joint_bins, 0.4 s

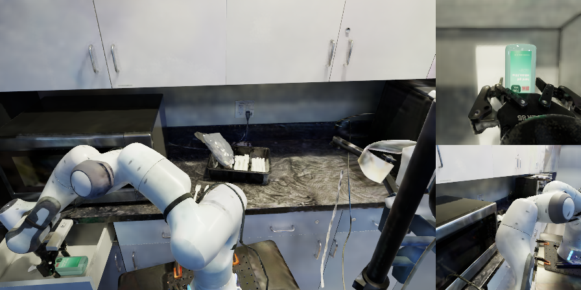R joints 45 66 17 -76 -26 123 -8, 357 532 -152, -7 -26 -96, -98 20 2, 88. Camera -465 112 818, 83 -23 -50, -26 -96 0

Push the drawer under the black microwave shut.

127 116 130 121 128 123 131 255
